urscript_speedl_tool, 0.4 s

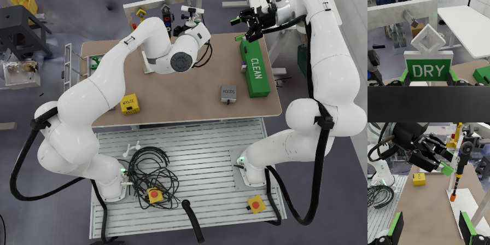R 207 716 677, -93 35 -15, -16 0 99, 85. L 32 729 710, 14 47 87, 98 4 -17, 62. Camera 1127, -1 94 34, 100 1 0

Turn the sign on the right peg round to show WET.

speedl(in_tool([0.000, 0.000, 0.000, 0.00, 0.00, 0.00]), a=5) # right
rq_move(9) # right
speedl(in_tool([-0.026, -0.002, -0.022, -0.60, -0.17, 0.33]), a=5) # left
rq_move(190) # left
